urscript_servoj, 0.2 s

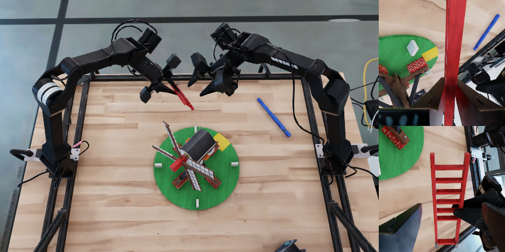R joints -39 120 104 -44 -46 -117, 220 2 185, -34 74 -59, 14 65 74, 57. L joints 48 113 86 -40 51 -80, 231 70 150, -34 -73 -59, 56 -66 49, 9. Camera -297 26 1022, 41 0 -91, -1 -100 -1
servoj([-0.6747, 2.0914, 1.8218, -0.7607, -0.8058, -2.0342]) # right
rq_move(72) # right
servoj([0.8387, 1.9688, 1.4966, -0.6979, 0.8829, -1.4042]) # left
rq_move(227) # left

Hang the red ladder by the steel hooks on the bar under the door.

servoj([-0.6800, 2.0873, 1.8254, -0.7769, -0.8099, -2.0412]) # right
rq_move(70) # right
rq_move(255) # left
